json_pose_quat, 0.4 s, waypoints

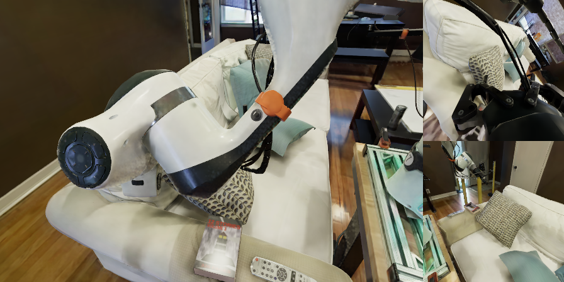R 634 208 625, 27 -79 -55, -56 -59 59, 89. Camera 336 594 961, 34 -74 -58, -92 -39 -4
{"arm": {"position": [0.634, 0.208, 0.625], "rotation": [0.403, 0.855, -0.205, 0.254], "gripper": 0.089}}

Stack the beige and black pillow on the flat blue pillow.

{"arm": {"position": [0.686, 0.263, 0.545], "rotation": [0.511, 0.788, -0.110, 0.327]}}
